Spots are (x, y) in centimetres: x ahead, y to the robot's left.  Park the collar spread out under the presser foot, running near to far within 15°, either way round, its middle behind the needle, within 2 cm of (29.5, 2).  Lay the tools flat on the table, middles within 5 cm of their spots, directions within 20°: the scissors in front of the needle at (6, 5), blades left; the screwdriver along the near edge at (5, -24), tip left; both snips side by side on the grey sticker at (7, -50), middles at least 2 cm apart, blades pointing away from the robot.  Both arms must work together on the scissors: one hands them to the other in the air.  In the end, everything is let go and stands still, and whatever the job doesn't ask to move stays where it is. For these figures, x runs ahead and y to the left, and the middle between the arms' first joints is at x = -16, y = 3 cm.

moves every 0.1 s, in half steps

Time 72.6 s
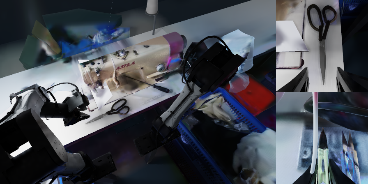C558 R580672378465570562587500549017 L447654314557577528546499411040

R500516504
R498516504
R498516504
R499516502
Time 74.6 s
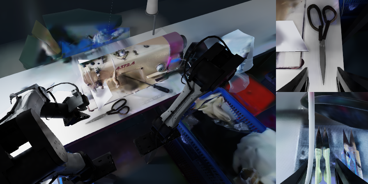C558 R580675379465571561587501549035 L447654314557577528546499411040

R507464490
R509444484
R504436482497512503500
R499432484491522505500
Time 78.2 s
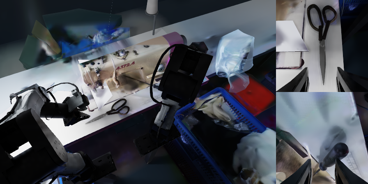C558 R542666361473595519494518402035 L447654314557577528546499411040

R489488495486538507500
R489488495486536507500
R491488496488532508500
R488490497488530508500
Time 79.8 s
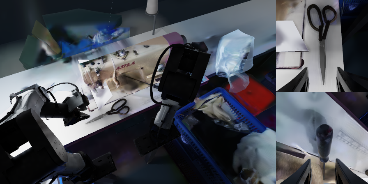C558 R536665359469594512458498409035 L447654314557577528546499411040

hold
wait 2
R496516498503500499511
R494528499503500499511
R491540496500500500506
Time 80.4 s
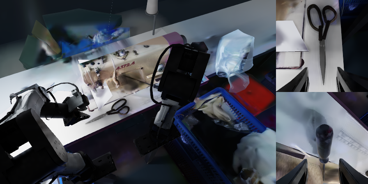C558 R536667359469594512458498409045 L447654314557577528546499411040

R491540496
R494538499
R496534500
R497530501
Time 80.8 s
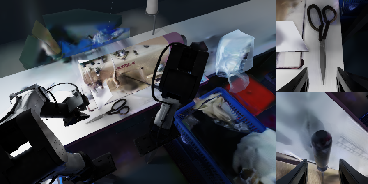C558 R535671359469594511458497409045 L447654314557577528546499411040

R498530499
R496530498
R496530498
R496522498
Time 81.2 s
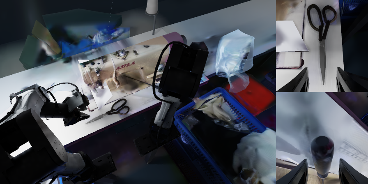C558 R534674359469594512458498409045 L447654314557577528546499411040

R499518497
R500514496
R498512495
R499512493
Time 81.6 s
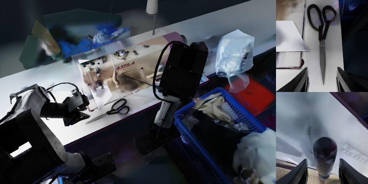C558 R534674359469594512458498409045 L447654314557577528546499411040

R499512493
R498510495
R499508497
hold
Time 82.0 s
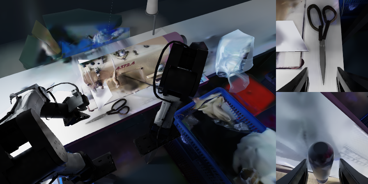C558 R534675359469594512458498409045 L447654314557577528546499411040

hold
hold
hold
R501500498500500500460
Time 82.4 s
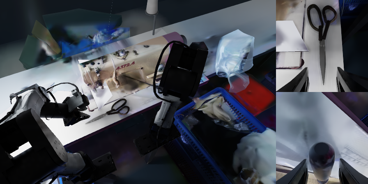C558 R534675359469594512458498409045 L447654314557577528546499411040

R501500498500500500460
R501500498500500500477
R501500498500500500479
R501498498500500500479
R501500498500500500479
R502490496
R502480495
R502472492
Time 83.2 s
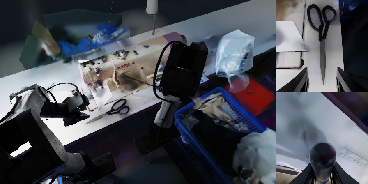C558 R534675358469594512458497409023 L447654314557577528546499411040

R502464490
R503466497
R505470502
R507476508
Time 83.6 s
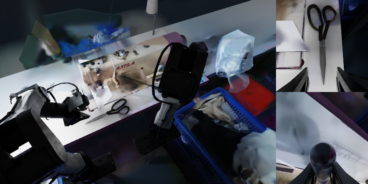C558 R533674356468594510458495409023 L447654314557577528546499411040

R508478510505500498490
R509478513508500497490
R509478513508500497490
R508480512508498497490
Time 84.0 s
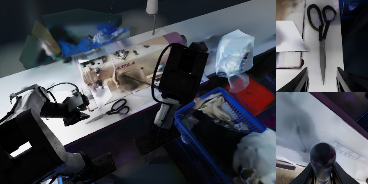C558 R534672357469594511458497409023 L447654314557577528546499411040

R506488507
R502496501
hold
hold
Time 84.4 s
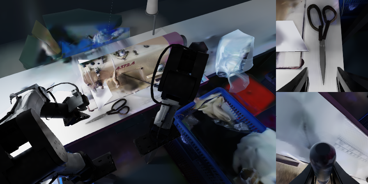C558 R534671357469594512459498409023 L447654314557577528546499411040

hold
hold
R506500501500490500490
R512498503503478499490
R522498505504464500490
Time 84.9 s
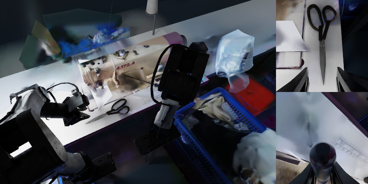C558 R535670358469594512462500408023 L447654314557577528546499411040

R526502505504454500490
R526508501503448499490
R523510497502444501490
R523510497504442502490
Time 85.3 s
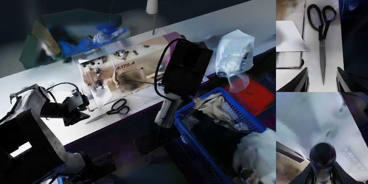C558 R541669360468594509486505401023 L447654314557577528546499411040

R527512499504440502490
R527514499504440502490
R527514499504440502490
R527516499504440502490
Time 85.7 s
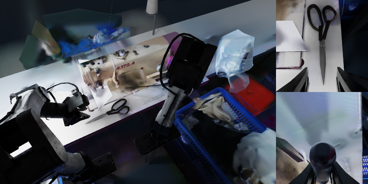C558 R546669363466594505513510401023 L447654314557577528546499411040

R526518496501442503490
R517518492499456502490
R508522488497466503490
R502526486494474504490
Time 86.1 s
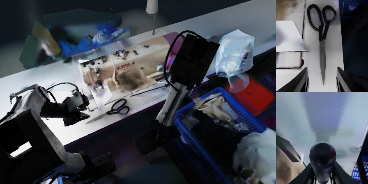C558 R550670364465594502532514406023 L447654314557577528546499411040

R505530489494480504490
R508530493495482502490
R507530494495484502490
R508528497496486500490
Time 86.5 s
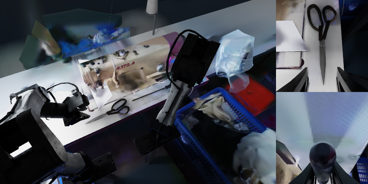C558 R550673364464593498541514410023 L447654314557577528546499411040

R506524496496490500490
R503520493493494501490
R502516495496496500490
R502516495493498501490
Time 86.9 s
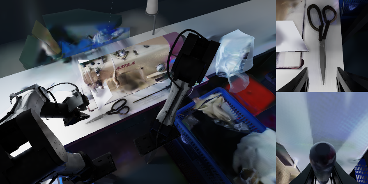C558 R551673364465593498544515412023 L447654314557577528546499411040

R501516494493500501490
R501516494493500501490
R499514493493500501490
R500508496
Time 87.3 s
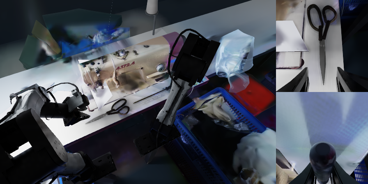C558 R551675363464593495544513411023 L447654314557577528546499411040

R499502497
hold
hold
R499502497500500500515
R499502497500500500515
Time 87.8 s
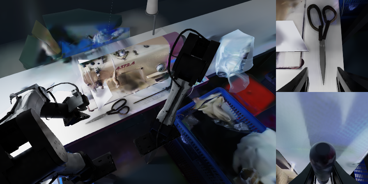C558 R551675364464593496544513411029 L447654314557577528546499411040

R499502497500500500513
R499502497
R499502497
R499502497
R501486494
R502468492
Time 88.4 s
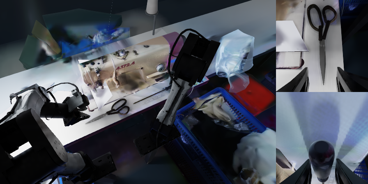C558 R551675363464593495544513411036 L447654314557577528546499411040

R509434491
R516400494
R528372502505500498500
R530362501505498498500
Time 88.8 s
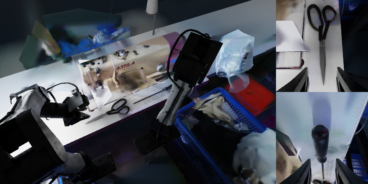C558 R554663364464593495543512411036 L447654314557577528546499411040

R521378492
R511396485
R500430480
R494454484
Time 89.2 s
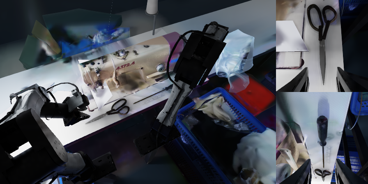C558 R558651364464593495544512411036 L447654314557577528546499411040

R492474488
R496478494
R498480499
R500480500507500499500
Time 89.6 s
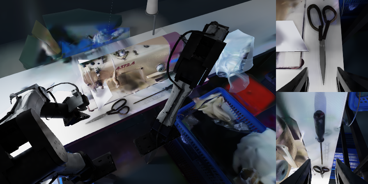C558 R557650362463592492544510411036 L447654314557577528546499411040

R501482503507500499500
R503484503505500498500
R501490503
R501496503
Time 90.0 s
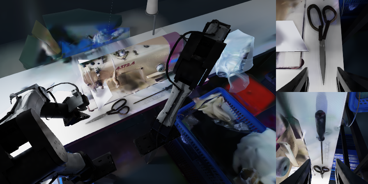C558 R557648362464593494544512411036 L447654314557577528546499411040

hold
hold
hold
hold
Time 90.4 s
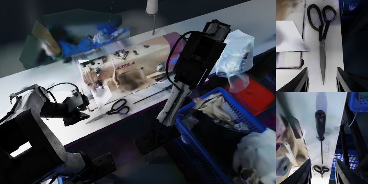C558 R557648362464593494544512411036 L447654314557577528546499411040

hold
hold
hold
hold
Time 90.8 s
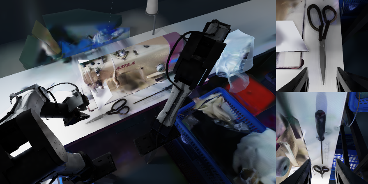C558 R557648362464593494544512411036 L447654314557577528546499411040

hold
hold
hold
hold
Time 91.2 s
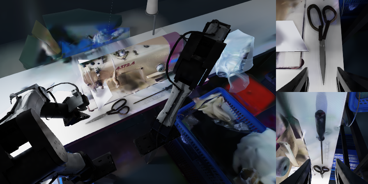C558 R557648362464593494544512411036 L447654314557577528546499411040

done
